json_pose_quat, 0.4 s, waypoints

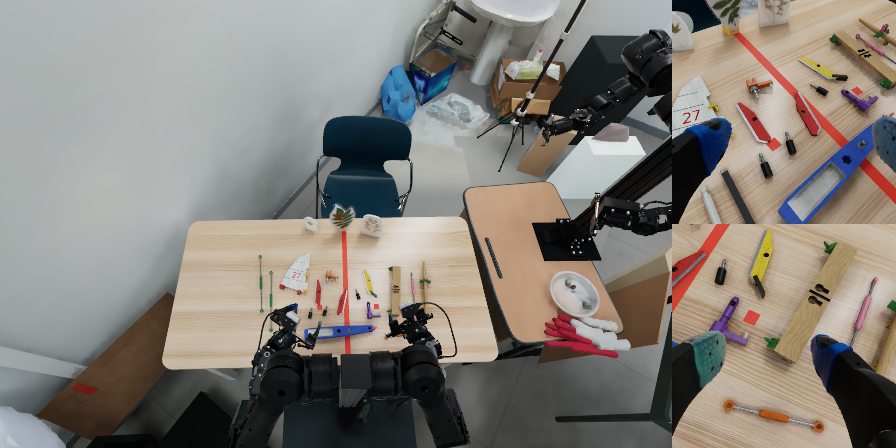R 233 -189 140, 76 25 -60, 35 -93 5, 54. L 217 117 196, 75 -57 -34, -60 -80 4, 92. Camera -97 46 1329, 49 -3 -87, -4 -100 1
{"right": {"position": [0.233, -0.189, 0.140], "rotation": [0.058, -0.879, -0.171, -0.442], "gripper": 0.054}, "left": {"position": [0.217, 0.117, 0.196], "rotation": [0.196, 0.779, -0.249, 0.541], "gripper": 0.092}}

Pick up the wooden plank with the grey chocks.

{"right": {"position": [0.261, -0.201, 0.085], "rotation": [-0.011, -0.944, 0.031, -0.329]}}
